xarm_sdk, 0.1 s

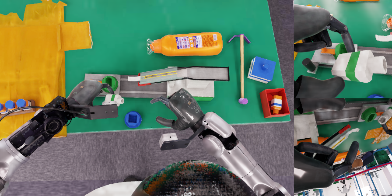R 307 -22 185, 18 82 -54, 74 25 63, 53, tips 25 112 132, 35 138 156, 23 95 76, -2 102 77, -25 106 74. L 357 136 119, -9 -55 -83, -98 22 -4, 38, tips 46 -124 114, 48 -137 149, 20 -97 66, 0 -104 68, -17 -108 66. Camera 145 9 985, 24 0 -97, -1 -100 0
right.set_servo_cartesian([307.4, -22.1, 185.3, 130.7, -34.1, 141.8])
right.set_gripper_position(443)
right.move_thumb(25.3, 112.2, 132.4)
right.move_index(35.4, 138.2, 155.9)
right.move_middle(22.7, 95.4, 75.8)
right.move_ring(-2.4, 101.6, 77.5)
right.move_little(-24.8, 105.6, 74.0)
left.set_servo_cartesian([356.7, 136.2, 118.6, -177.5, -33.6, -103.8])
left.set_gripper_position(322)
left.move_thumb(46.5, -124.1, 114.1)
left.move_index(48.5, -137.0, 148.8)
left.move_middle(20.3, -97.4, 66.0)
left.move_ring(0.2, -104.3, 67.6)
left.move_little(-16.5, -108.3, 65.7)

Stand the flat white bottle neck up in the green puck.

right.set_gripper_position(433)
right.move_thumb(25.2, 111.5, 133.1)
right.move_index(35.4, 138.4, 155.9)
right.move_ring(-2.4, 101.6, 77.4)
left.set_servo_cartesian([342.5, 76.8, 133.0, -174.8, -40.1, -110.4])
left.set_gripper_position(283)
left.move_thumb(46.5, -124.0, 114.3)
left.move_ring(0.2, -104.3, 67.5)
